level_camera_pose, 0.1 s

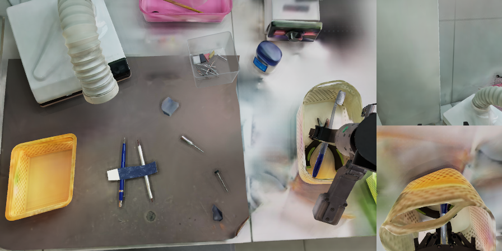R 326 812 201, 8 96 26, -95 0 31, 10. L -366 617 291, 19 29 94, 98 0 -20, 71. Camera 856, 6 96 26, 100 -6 0
R582703300508596526405500531010 L408654323519529594598500480071

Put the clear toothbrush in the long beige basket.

R581705300508596526405500531000
